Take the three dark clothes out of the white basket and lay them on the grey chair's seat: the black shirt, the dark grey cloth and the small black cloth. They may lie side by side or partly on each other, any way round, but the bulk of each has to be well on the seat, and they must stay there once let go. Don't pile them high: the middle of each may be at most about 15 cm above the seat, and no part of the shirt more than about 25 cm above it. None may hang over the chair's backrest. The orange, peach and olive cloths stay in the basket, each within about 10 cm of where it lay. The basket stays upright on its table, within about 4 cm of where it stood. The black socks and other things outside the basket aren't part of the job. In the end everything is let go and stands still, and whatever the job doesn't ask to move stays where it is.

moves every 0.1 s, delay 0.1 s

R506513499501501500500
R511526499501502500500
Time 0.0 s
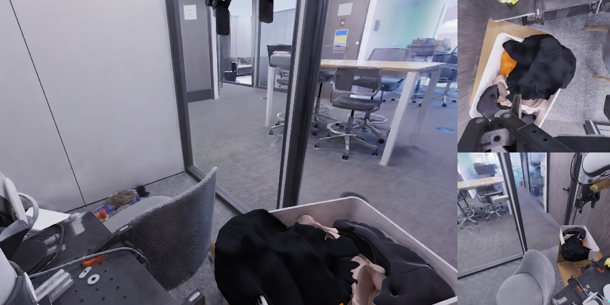C524 R505497341498599484437511577088e420426269

R520545497502505499500
R525559495503507499500
R530573493504511498500
R532581492505513498500
R530587493506515497500
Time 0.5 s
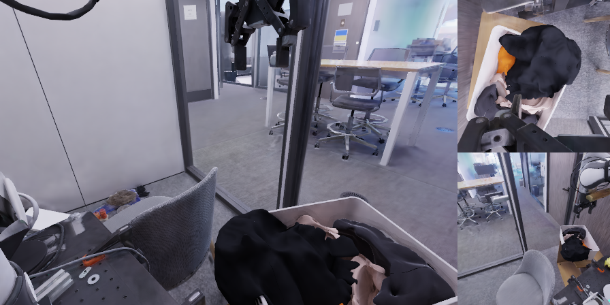C524 R514517341498599489443508582088e426426273

R528589494507516497500
R522589495507516498500
R518587496507515498500
R513580498506513499500
R509574498505511499500
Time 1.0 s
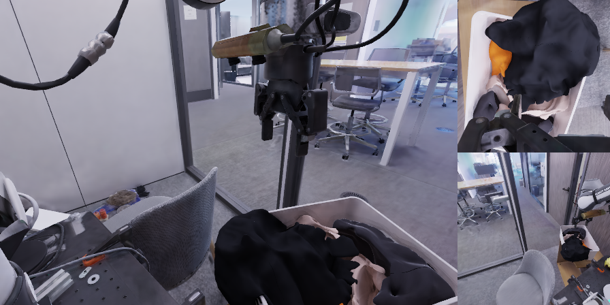C524 R523552340499600497458503591088e439426282

R506563499504509499500
R504555499503507499500
R502544500502505499500
R502536499502504499500
R501523499501503500500
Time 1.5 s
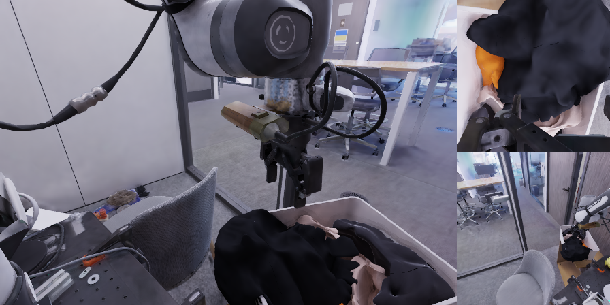C524 R525571340499600499463501593088e450428291

R501512499
R501504499
R502499499502502499500
R502498500502502499500
R502498499502502499500
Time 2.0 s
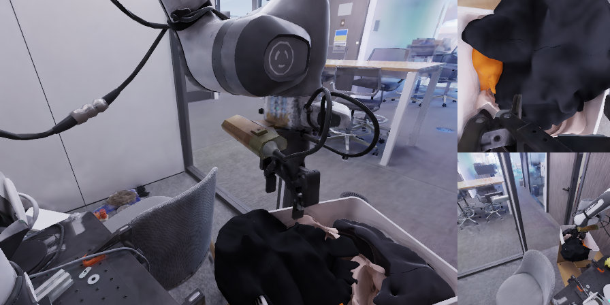C524 R525574340499600499464501593088e453429293

R501498499
R500499498
R499499499
R498499499
R497499499
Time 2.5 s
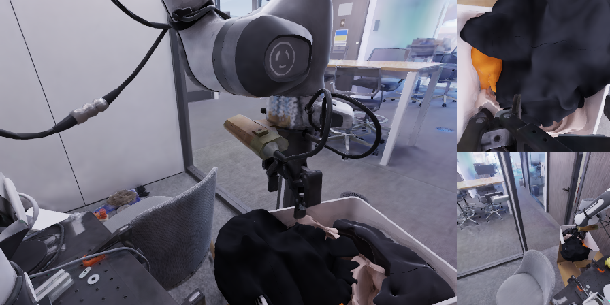C524 R525573340500600500465500594088e453429293

R497499499
R497499499
R498499499
hold
hold
hold
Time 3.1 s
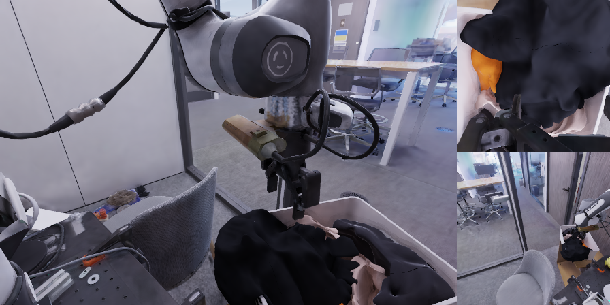C524 R525573339500600500465500594088e452428292

hold
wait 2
R500511500
R499522500
R498539499
R499553499
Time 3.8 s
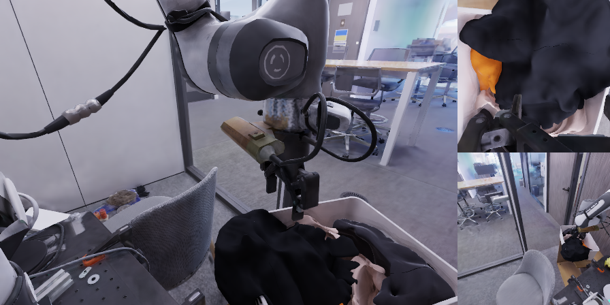C524 R524577339501600501465499594088e456430295

R500560500
R502563500
R503557502
R504551503
R506540506
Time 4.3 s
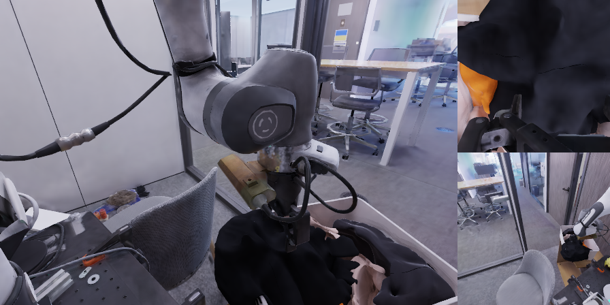C524 R522596337501600500465500594088e466436303

R507533507
R507522508
R506515508
R506510507500499501460
R505508507500499501460
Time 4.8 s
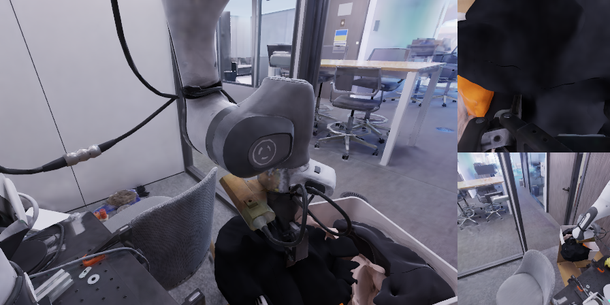C524 R523601337501600500465500594086e471440307

R504507507500499501460
R503507505500499501460
R502506503500500501460
R500504502500500501460
R498503502500500501460
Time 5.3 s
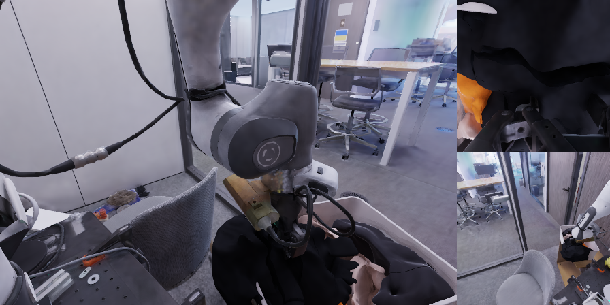C524 R525602338501600500465500594056e472441307

R498503502499500501460
R497503502
R497503502
R497503502
R497503502
R497491501
R496479501
R496460501
R496442501
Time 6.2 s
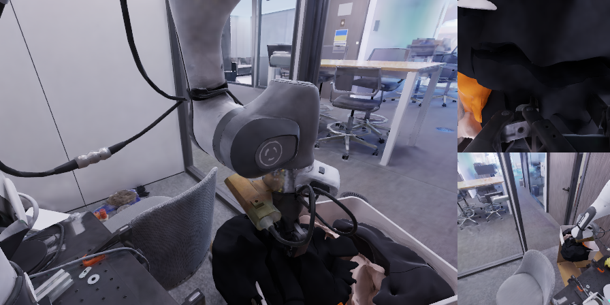C524 R525601339500600500465500594056e470439305

R496419501
R495404499
R494392495
R491388492
R490387490
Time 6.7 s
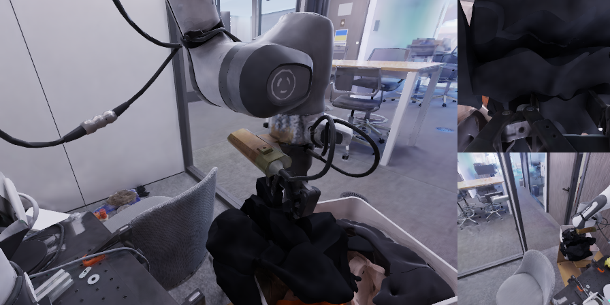C524 R527573342499600501463499593055e454430294

R489389489
R488392488498502499490
R490395488498503498490
R491396489498503498490
R493397489498503498490
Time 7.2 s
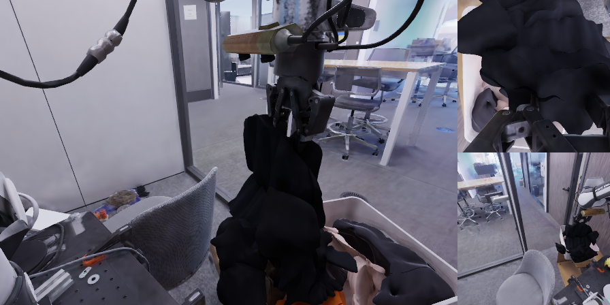C524 R525531341498600502462498592055e433425278

R495399490498503498490
R496401490497504498490
R497409491497504499490
R498417491497504499490
R498429491497504499490
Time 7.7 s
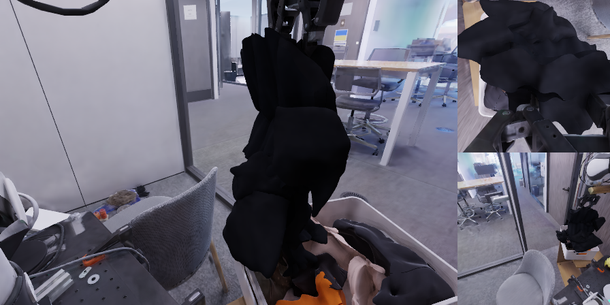C524 R524498341499600502461498592055e425425272

R498438491497504499490
R498450491497504499490
R498457491497505500490
R499472491497505500490
R500483492497505500490
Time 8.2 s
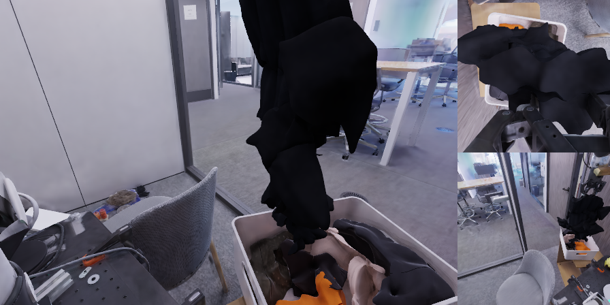C524 R524482341500600502461498592055e425425272

R500492492497505500490
R500495492497505500490
R499495492497505500490
R499494492497505499490
R499494492498504499490
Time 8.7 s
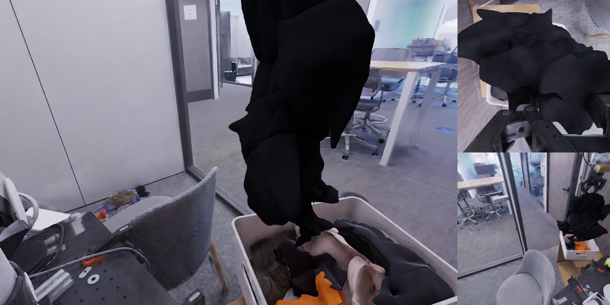C524 R524481341499600501462499593055e426425272

R500496493498503499490
R500498494
R500499495
R499500497
hold
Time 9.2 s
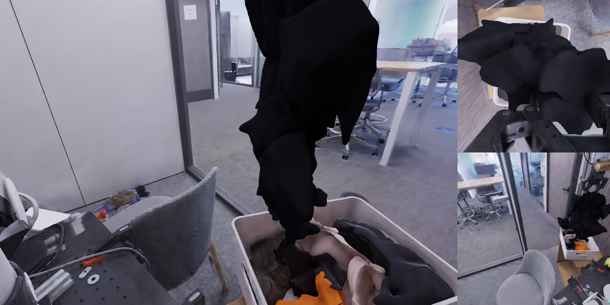C524 R524480339500600499465501594055e426425272

hold
hold
hold
R499502500
R499502500
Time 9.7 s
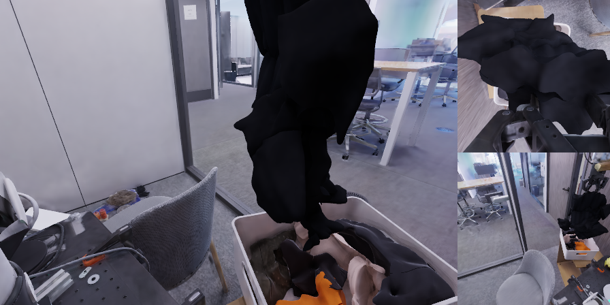C524 R524480339500600499465501594055e426425272

R499502500
R499502500
R499502500
hold
hold
